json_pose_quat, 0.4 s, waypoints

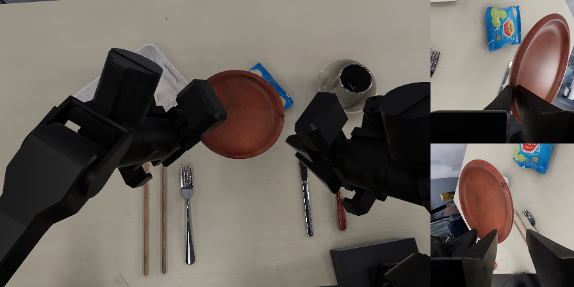R 231 -144 265, 48 53 -71, -54 -45 -71, 29. L 284 -4 239, 21 -58 -79, 25 -75 62, 3. Camera 122 -5 769, 26 -4 -96, -17 -99 0
{"right": {"position": [0.231, -0.144, 0.265], "rotation": [0.365, -0.844, 0.374, -0.120], "gripper": 0.029}, "left": {"position": [0.284, -0.004, 0.239], "rotation": [0.320, 0.932, 0.157, 0.061], "gripper": 0.003}}

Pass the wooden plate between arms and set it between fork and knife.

{"right": {"position": [0.256, -0.122, 0.229], "rotation": [0.361, -0.845, 0.373, -0.126], "gripper": 0.028}, "left": {"rotation": [0.320, 0.932, 0.157, 0.060], "gripper": 0.000}}
